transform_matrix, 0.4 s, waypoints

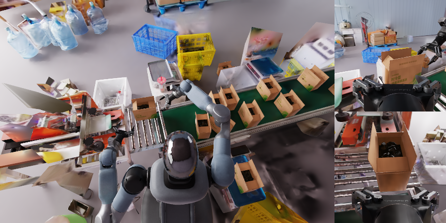R 628 116 271, -6 70 -71, 100 8 0, 103. L 422 339 351, 93 -24 -28, -26 -97 -2, 104. Camera -198 35 1466, 54 1 -84, -1 -100 -3
right matrix: -0.056 0.997 -0.057 0.628 0.710 0.080 0.700 0.116 0.702 -0.001 -0.712 0.271; gripper: 0.103
left matrix: 0.268 -0.261 0.927 0.422 -0.094 -0.965 -0.245 0.339 0.959 -0.021 -0.283 0.351; gripper: 0.104

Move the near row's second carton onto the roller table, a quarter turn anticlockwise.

right matrix: 0.123 0.985 0.125 0.586 0.696 -0.175 0.696 0.048 0.707 0.002 -0.707 0.282; gripper: 0.104
